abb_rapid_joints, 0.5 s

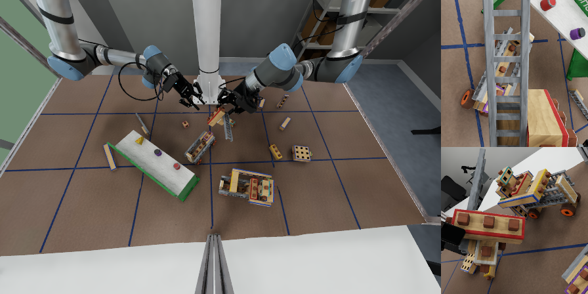R joints 14 -75 116 -34 70 72, 366 -49 261, 54 67 -50, 28 -71 -65, 41. L joints -45 -125 -107 -115 -134 -71, 438 62 307, -3 -57 -82, -16 -81 56, 63. Camera 857 1 809, -41 7 -91, 6 100 5
T_ROB_R: MoveAbsJ [13.6,-75.1,115.8,-34.3,69.8,71.7], vmax, fine, tool0;
T_ROB_R: g_MoveTo 41.4;
T_ROB_L: MoveAbsJ [-44.8,-124.6,-107.1,-115.3,-134.2,-71.0], vmax, fine, tool0;
T_ROB_L: g_MoveTo 62.6;

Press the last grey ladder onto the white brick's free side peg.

T_ROB_R: MoveAbsJ [14.5,-80.2,119.5,-37.2,73.5,69.7], vmax, fine, tool0;
T_ROB_L: g_MoveTo 22.9;
